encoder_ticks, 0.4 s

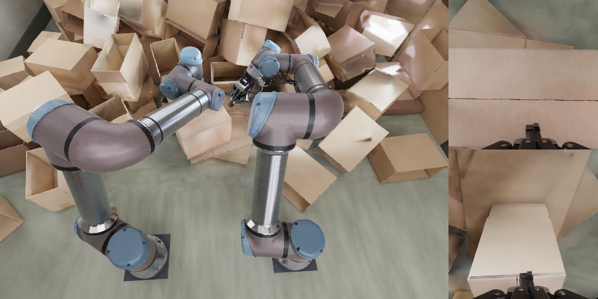R joints 83 -57 77 -88 -59 -127, 636 -83 260, -26 56 -79, -91 -42 0, 0. L joints 58 -70 93 -115 -86 -56, 607 78 274, 8 4 -100, -42 91 0, 0. Camera -133 -23 1119, 52 -1 -86, -5 -100 -1
2994,1401,2925,1044,1377,599,0,2705,1255,3102,736,1067,1410,0

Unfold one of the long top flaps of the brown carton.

2995,1404,2933,1033,1378,601,0,2704,1262,3114,718,1067,1409,0
